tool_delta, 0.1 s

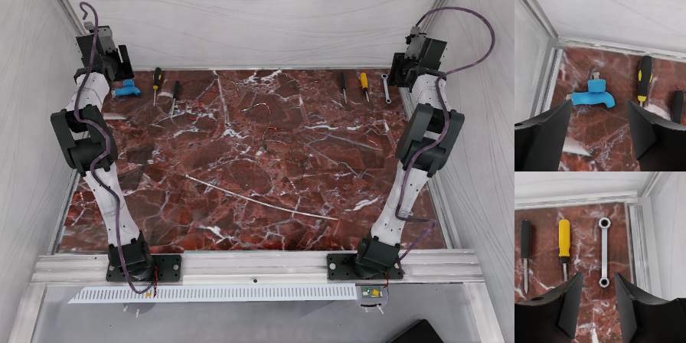R 466 797 775, 3 58 81, 100 1 -5, 39. L -466 779 791, -14 53 84, 99 0 17, 66. Camera 904, 0 88 47, 100 0 0

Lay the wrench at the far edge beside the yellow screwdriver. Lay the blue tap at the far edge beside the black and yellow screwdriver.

R514507480499504498499 L516503484498505501501
